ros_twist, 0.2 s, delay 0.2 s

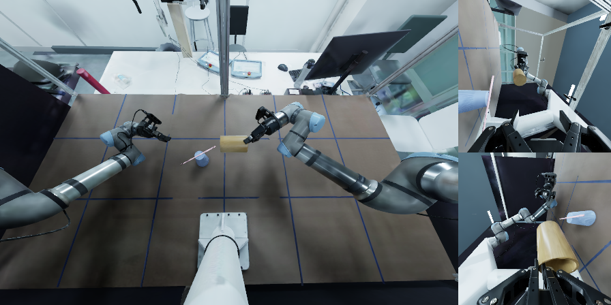R 443 -114 285, -55 83 -3, 3 -2 -100, 9. L 508 293 244, -34 -87 35, 12 33 94, 87. Camera 191 -23 818, 35 -2 -94, -2 -100 1

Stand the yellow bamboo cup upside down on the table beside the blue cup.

right_twist: {linear: {x: 0.000, y: 0.000, z: 0.000}, angular: {x: 0.00, y: 0.01, z: -0.02}}
right_gripper: {position: 0.000}
left_twist: {linear: {x: 0.000, y: 0.000, z: 0.000}, angular: {x: 0.00, y: 0.00, z: 0.00}}
left_gripper: {position: 0.087}
